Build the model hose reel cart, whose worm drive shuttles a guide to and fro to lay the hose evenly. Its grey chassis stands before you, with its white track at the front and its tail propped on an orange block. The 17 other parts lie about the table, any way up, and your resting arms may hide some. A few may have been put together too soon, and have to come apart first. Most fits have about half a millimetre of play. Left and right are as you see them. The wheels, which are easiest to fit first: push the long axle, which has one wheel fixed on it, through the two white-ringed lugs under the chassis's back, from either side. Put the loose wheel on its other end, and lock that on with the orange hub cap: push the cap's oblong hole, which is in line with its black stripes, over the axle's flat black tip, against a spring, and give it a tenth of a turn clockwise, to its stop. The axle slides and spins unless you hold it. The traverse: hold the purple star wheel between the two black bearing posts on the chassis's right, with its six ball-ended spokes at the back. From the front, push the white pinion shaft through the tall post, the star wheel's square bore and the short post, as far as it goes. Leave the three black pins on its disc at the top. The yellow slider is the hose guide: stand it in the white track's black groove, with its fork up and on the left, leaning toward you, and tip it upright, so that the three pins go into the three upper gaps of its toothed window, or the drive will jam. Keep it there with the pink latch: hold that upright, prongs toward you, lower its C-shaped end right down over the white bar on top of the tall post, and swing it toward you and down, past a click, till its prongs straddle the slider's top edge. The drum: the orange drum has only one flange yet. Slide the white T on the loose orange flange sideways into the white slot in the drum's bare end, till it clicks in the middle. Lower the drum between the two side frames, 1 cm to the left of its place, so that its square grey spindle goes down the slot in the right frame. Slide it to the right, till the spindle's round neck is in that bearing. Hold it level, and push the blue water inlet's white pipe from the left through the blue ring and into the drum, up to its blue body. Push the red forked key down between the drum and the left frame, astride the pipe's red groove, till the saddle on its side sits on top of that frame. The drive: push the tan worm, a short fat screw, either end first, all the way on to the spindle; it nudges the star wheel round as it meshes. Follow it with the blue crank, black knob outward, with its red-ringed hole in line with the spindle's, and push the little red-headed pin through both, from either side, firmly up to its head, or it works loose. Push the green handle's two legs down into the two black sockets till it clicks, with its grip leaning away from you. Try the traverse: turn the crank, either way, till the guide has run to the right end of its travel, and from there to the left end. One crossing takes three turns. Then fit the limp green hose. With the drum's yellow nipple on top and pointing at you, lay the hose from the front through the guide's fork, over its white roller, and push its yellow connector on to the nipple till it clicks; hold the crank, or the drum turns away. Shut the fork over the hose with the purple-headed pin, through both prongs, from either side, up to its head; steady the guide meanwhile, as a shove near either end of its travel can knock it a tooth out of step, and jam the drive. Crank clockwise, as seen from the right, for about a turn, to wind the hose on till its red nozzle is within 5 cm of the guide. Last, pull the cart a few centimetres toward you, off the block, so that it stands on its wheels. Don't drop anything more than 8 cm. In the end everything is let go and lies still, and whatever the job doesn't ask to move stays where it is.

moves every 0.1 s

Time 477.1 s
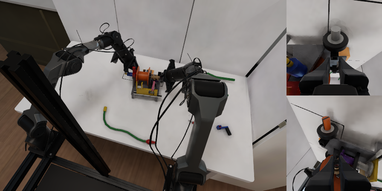C555 R523671400456575549484547413010 L492675421549587492516500599018

R499499499501499499490 L501505500
R500500498493499501490 L501505500
R501501498485500502490 L501504500
R501501498478500503490 L501504500
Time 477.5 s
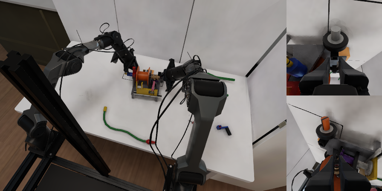C555 R523670400455579543485540410010 L492675421549587492516500599018

R501501497475500504490 L501505500
R500501496475500504490 L501505500
R500501496475501504490 L501504500
R501501497482501503490 L501504500
